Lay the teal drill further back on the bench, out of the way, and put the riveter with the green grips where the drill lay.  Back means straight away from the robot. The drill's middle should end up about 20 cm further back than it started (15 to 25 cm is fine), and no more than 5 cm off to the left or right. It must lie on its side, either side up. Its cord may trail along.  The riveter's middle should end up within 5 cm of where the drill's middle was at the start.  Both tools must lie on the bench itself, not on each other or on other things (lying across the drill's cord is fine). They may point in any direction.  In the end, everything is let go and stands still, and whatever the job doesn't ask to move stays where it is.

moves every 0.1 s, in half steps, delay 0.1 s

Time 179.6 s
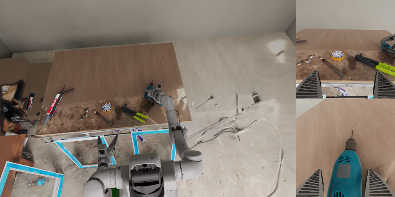C558 R496843487473570566590544491097e531775350 L423809367492539592600500508119e452754208

R507522489
R507522487
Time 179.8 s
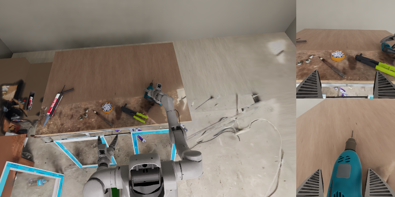C558 R496843487473570566589544491097e531775350 L423809367492539592600500508119e452754208

R507520489
R505518490
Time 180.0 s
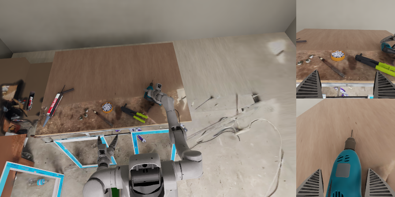C558 R496844487473570566590543491097e531776350 L423809367492539592600500508119e452754208

R503512492
R503506494
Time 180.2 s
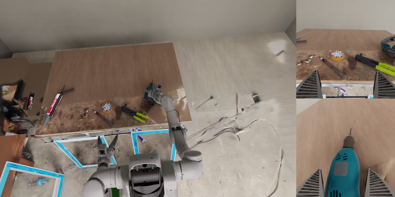C558 R497845486474571566590543490097e531776350 L423809367492539592600500508119e452754208

hold
hold
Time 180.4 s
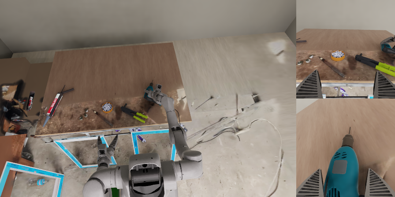C558 R497846486474571565590542490097e531776350 L423809367492539592600500508119e452754208

hold
R505464492504500502500
R508428483510500503500
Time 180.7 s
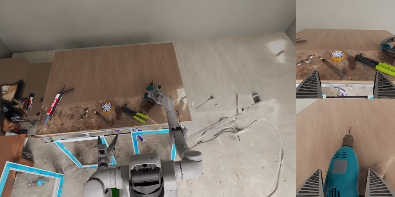C558 R497843485474570566590543491097e531777348 L423809367492539592600500508119e452754208

R500412464516494504500
R487412447518488504500
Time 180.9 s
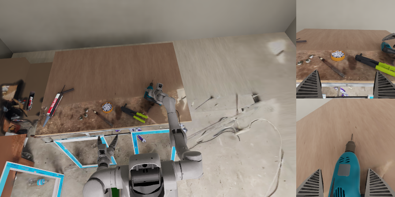C558 R497833483472566570590544495097e532782344 L423809367492539592600500508119e452754208

R471448431513472493500
R453484423510460483500
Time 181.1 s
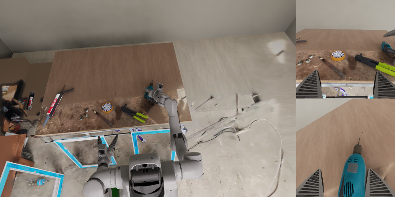C558 R495826476467563570590543504097e535786340 L423809367492539592600500508119e452754208

R441506420508454479485
R441514420508452477485
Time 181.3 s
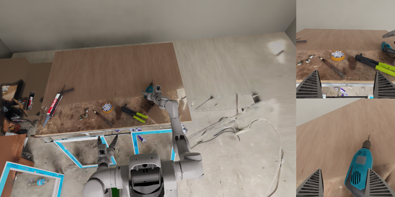C558 R488826468460563566591536521090e539788338 L423809367492539592600500508119e452754208

R443518422510452477493
R445516424510454477500
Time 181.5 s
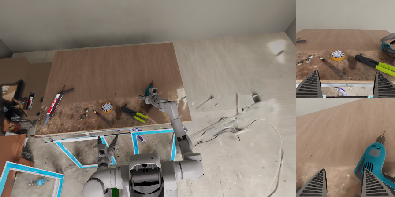C558 R480828459453565560588528538081e545790337 L423809367492539592600500508119e452754208

R447518427510454477500
R445516428510454477500e570484523
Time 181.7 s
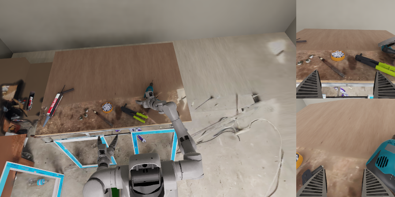C558 R473831450449567554582520554081e551790337 L423809367492539592600500508119e452754208

R448518435512456477500e565476530
R453514445512456479500
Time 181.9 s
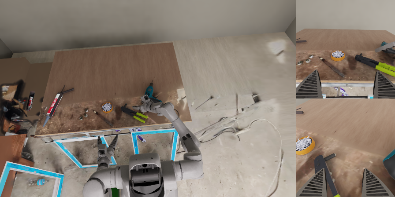C558 R467835441446570547573511567081e557788339 L423809367492539592600500508119e452754208

R454510451512460483500
R458506460512466485500
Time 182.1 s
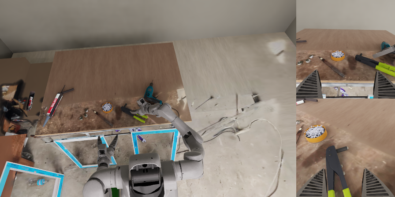C558 R462838434444572541563504578081e560786342 L423809367492539592600500508119e452754208

R476498482507482493500
R492488503504494498500
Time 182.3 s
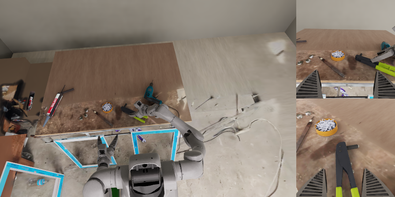C558 R459839431444574538556501583081e562784343 L423809367492539592600500508119e452754208

R497490508
R496494504
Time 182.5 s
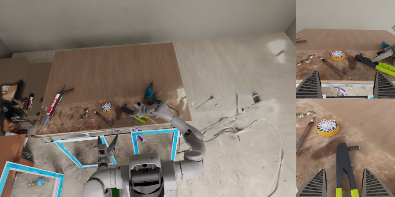C558 R459839432444574538556500583081e562784344 L423809367492539592600500508119e452754208

R496494502
R496494502
R496496502
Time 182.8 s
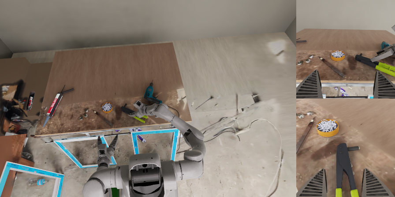C558 R459838432444573538556500583081e562784344 L423809367492539592600500508119e452754208

R498496500
R498498500
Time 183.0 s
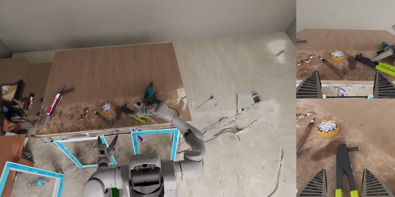C558 R459838432444573538556500583081e562784344 L423809367492539592600500508119e452754208

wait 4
R493526505495494493500
R487550513489488487500
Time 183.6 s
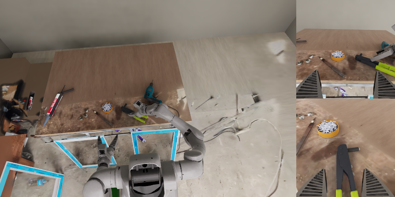C558 R458841431444575536554500584081e560782346 L423809367492539592600500508119e452754208

R486542525493492491500
R485528527498496496500
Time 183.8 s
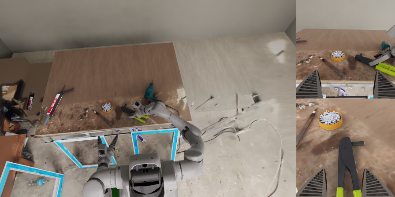C558 R457846433446578531551501586081e557780349 L423809367492539592600500508119e452754208

R489528513
R489520509
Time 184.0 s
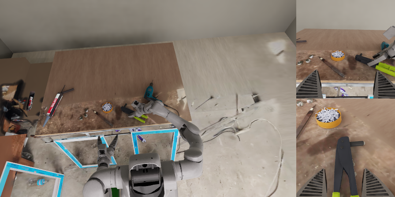C558 R456849435447579530550501587081e555779350 L423809367492539592600500508119e452754208

R493512505500500500460
R496508502500500500460
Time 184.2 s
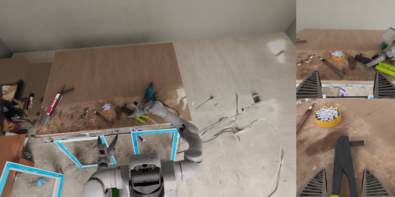C558 R455851435447579530550501587064e554779350 L423809367492539592600500508119e452754208

R498504502502500500460
R498504500500500500460
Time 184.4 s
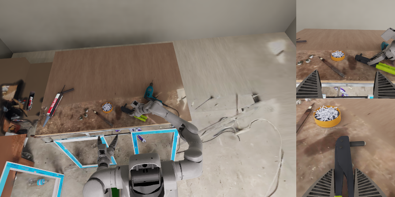C558 R455851435447579531550500587042e554779350 L423809367492539592600500508119e452754208

R500504498500500500460
R502504498500500500460
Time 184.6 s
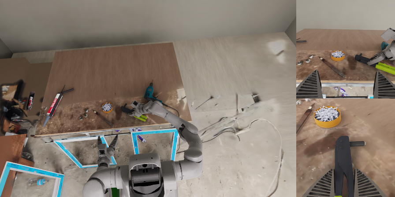C558 R455851436446579531550500587042e554779350 L423809367492539592600500508119e452754208

R502504498
R502504498
R502504498
hold
R506482497
R513462495
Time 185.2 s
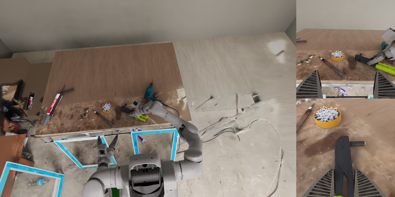C558 R455850435447579530550500587042e555779350 L423809367492539592600500508119e452754208

R531440495500496500490
R549430497502492500490
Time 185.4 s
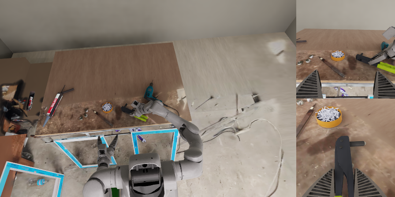C558 R458846433447579529549501587042e558778351 L423809367492539592600500508119e452754208

R585450494502482500490
R614474489502474500490
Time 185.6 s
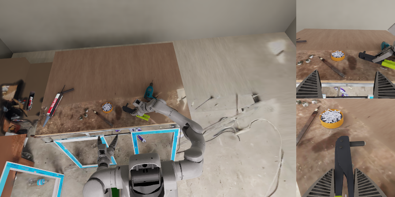C558 R464841431444579525543502590042e566775352 L423809367492539592600500508119e452754208

R636494491504470500490
R637492493504470500490
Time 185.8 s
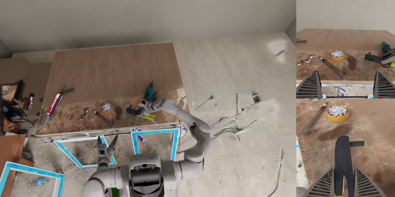C558 R477841428442579518532501595042e578771350 L423809367492539592600500508119e452754208

R628498490502474500490
R615502495504476500490
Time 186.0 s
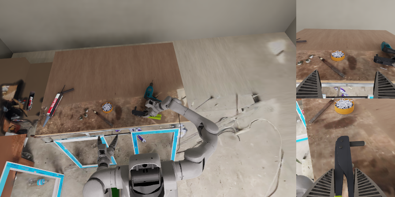C558 R489842426440579512522502598042e587767348 L423809367492539592600500508119e452754208

R593514495504482500490
R579520496502488500490
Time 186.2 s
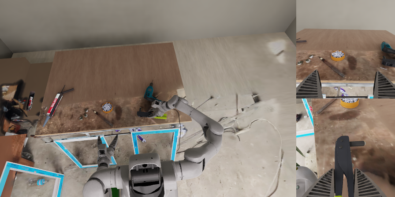C558 R499843425440579509515500599042e592765345 L423809367492539592600500508119e452754208

R555522493500494502490
R543524492500496502490e508512483
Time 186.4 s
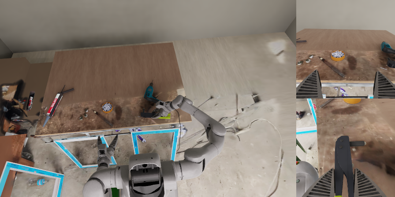C558 R505846424439579507512500599042e594765343 L423809367492539592600500508119e452754208

R520514496
R504504498
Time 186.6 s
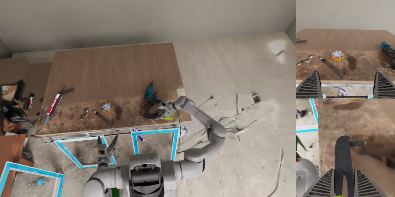C558 R508848424439579507511500599042e594766342 L423809367492539592600500508119e452754208

R496496500
R496494504
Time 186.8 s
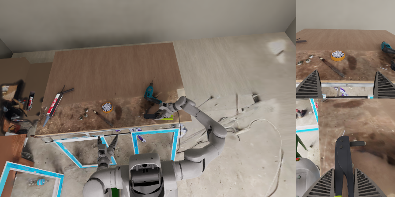C558 R508849423439579506511501599042e594766342 L423809367492539592600500508119e452754208

R496492504
R496492504
R498494502
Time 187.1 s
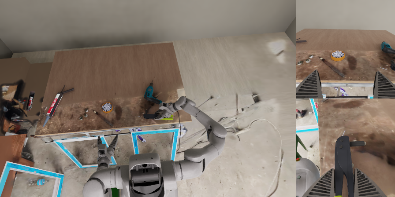C558 R508848424439579506511500599042e594766342 L423809367492539592600500508119e452754208

R498496500
hold
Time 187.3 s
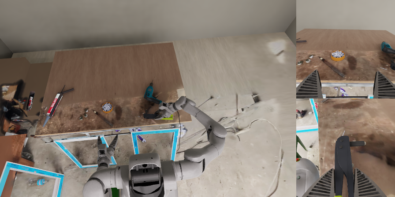C558 R508848424439579507511500599042e594766342 L423809367492539592600500508119e452754208

R498508500
R496516502
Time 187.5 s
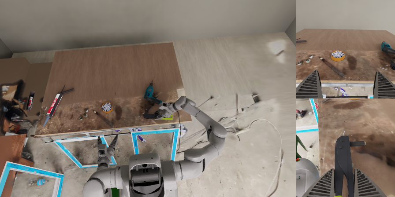C558 R508848424439579506511500599042e594766342 L423809367492539592600500508119e452754208

R498516502500498500533
R500514500500498498533
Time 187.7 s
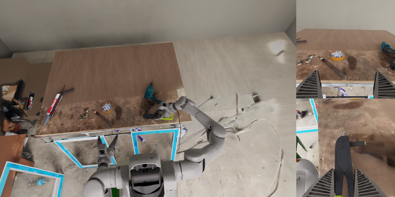C558 R507849424438578506510500599044e594767342 L423809367492539592600500508119e452754208

R506488497500500502531
R516468498499500506508
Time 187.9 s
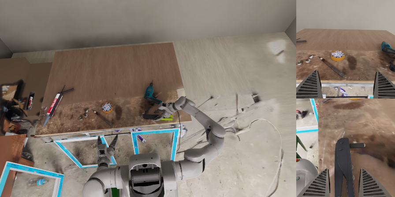C558 R507848424438578506510500600072e594766342 L423809367492539592600500508119e452754208

R524446498501500510500
R528440497501500512500
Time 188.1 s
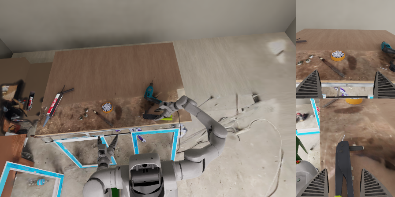C558 R508842424434575506510500600073e596765341 L423809367492539592600500508119e452754208

R529448495501502510500
R527456495501502508500
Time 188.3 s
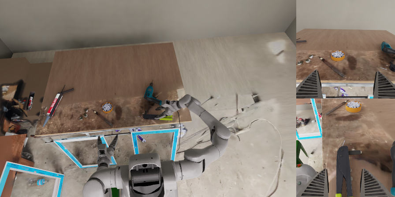C558 R510835424431572507510500600073e599763339 L423809367492539592600500508119e452754208

R517480496
R510500497
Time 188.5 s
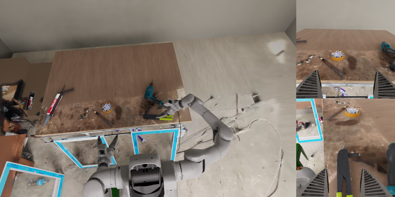C558 R512832424429570508510499599073e601762338 L423809367492539592600500508119e452754208

R504508496
R504506496
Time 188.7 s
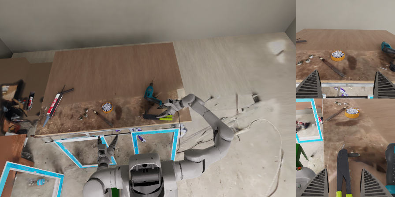C558 R512832424429570508510499599073e601762338 L423809367492539592600500508119e452754208

R502506496
R502506496
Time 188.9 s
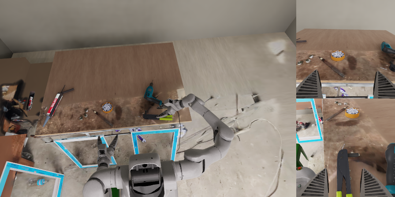C558 R512832424429570508510499599073e601762338 L423809367492539592600500508119e452754208

R502506496
R504506498
